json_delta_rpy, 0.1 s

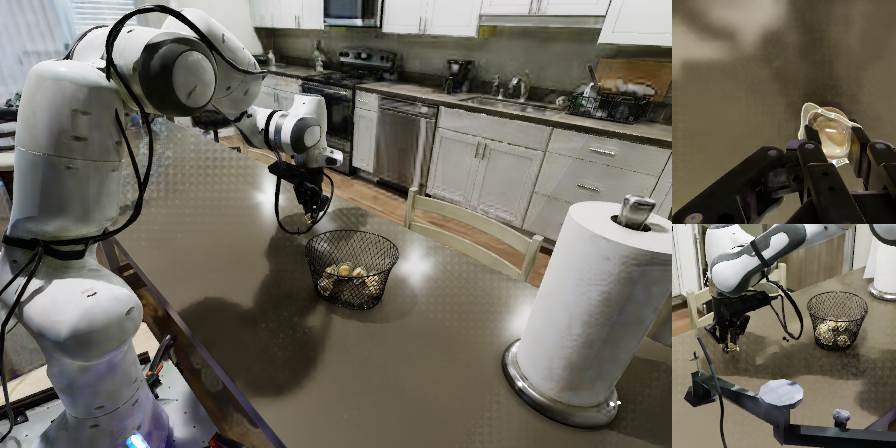R 602 193 25, 1 0 -100, 1 100 0, 23. Camera -2 -529 525, 61 63 -48, 72 -69 3

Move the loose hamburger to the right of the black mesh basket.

{"arm": {"position": {"x": -1.8, "y": -6.4, "z": 21.2}, "grip": 0.00}}
